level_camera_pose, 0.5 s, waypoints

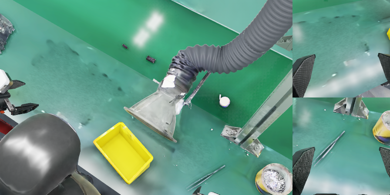R 177 842 128, 37 52 77, 92 -9 -39, 82. L -327 800 396, 68 58 45, 59 -7 -81, 82. Camera 964, 0 90 43, 100 0 0
R544711282537552577592491461082 L418700349568558545559493419082

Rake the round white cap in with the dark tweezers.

R545721290556544570580491441082
